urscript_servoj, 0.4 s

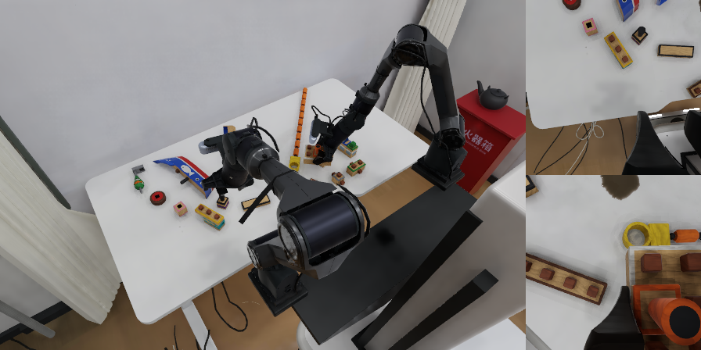R joints 34 120 -40 4 -14 -14, 290 -105 94, 35 25 -90, 69 -72 7, 63. L joints -5 54 -32 5 50 0, 193 292 297, 33 1 -94, -17 -98 -7, 37. Camera -257 508 932, 53 -37 -77, -57 -82 0
servoj([0.6021, 2.0968, -0.6905, 0.0629, -0.2376, -0.2494]) # right
rq_move(126) # right
servoj([-0.0931, 0.9348, -0.5528, 0.0834, 0.8800, 0.0066]) # left
rq_move(180) # left

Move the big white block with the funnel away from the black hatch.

servoj([0.4260, 2.0369, -0.6457, -0.0501, -0.2815, -0.1451]) # right
rq_move(210) # right
rq_move(181) # left
